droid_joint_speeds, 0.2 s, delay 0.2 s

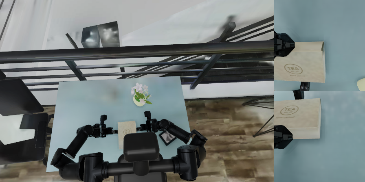R joints -14 -34 54 -94 -107 41 -31, 257 0 29, 0 62 -79, 1 -79 -62, 0. L joints 1 51 -29 -96 98 59 12, 248 180 33, 0 -61 -79, 0 -79 61, 0. Camera 56 7 1416, 37 -2 -93, -7 -100 -1

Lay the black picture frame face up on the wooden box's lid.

[0.12, -0.28, -0.28, -0.41, -0.32, 0.13, -0.26, 1.00, 0.12, 0.18, 0.19, -0.44, 0.68, -0.01, 0.62, 1.00]
